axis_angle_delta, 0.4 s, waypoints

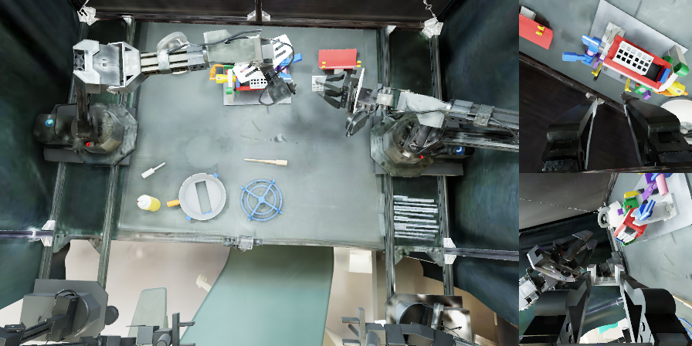R 99 -175 211, 24 94 -23, -28 -16 -95, 31. L 170 -31 203, 37 -11 -92, -46 84 -29, 29. Camera -291 -28 1016, 18 0 -98, 4 -100 0

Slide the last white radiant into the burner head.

right position: 4.9 5.3 -5.4; rotation: 0.34 0.94 0.04 20.6; gripper: 0.0
left position: 0.0 0.0 0.0; gripper: 2.9
